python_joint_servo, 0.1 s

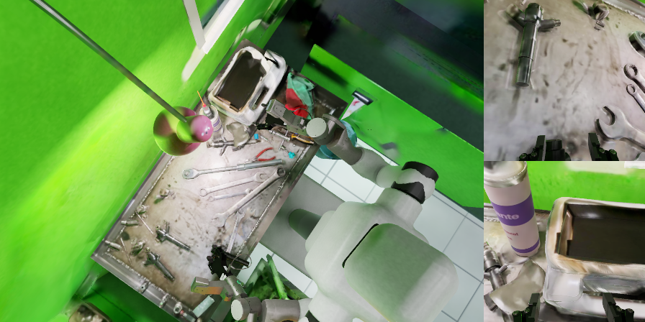R joints -8 14 1 -125 7 61 6, 466 -230 141, 80 12 -59, 16 -99 1, 70. L joints 32 -7 -29 -136 -10 65 -26, 313 308 75, 70 -15 -69, 15 -92 36, 48. Camera 358 28 1212, 6 -7 -100, -82 -57 -1
right.servo_j([-0.134, 0.245, 0.014, -2.182, 0.125, 1.067, 0.112])
right.gripper.move(0.070)
left.servo_j([0.564, -0.119, -0.503, -2.377, -0.173, 1.142, -0.457])
left.gripper.move(0.048)

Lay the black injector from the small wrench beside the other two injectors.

left.servo_j([0.604, -0.111, -0.490, -2.391, -0.250, 1.136, -0.376])
